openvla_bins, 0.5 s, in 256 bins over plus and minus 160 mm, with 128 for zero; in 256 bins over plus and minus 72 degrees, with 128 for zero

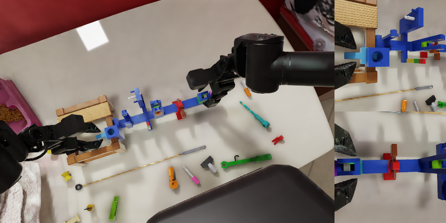R 127 -54 884, -25 31 92, -31 -92 23, 43. L -225 81 811, 47 4 88, 30 93 -21, 26. Camera 942, 0 -24 -97

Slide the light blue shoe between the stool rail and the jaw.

130 126 122 128 128 128 118 124 127 122 128 128 128 73
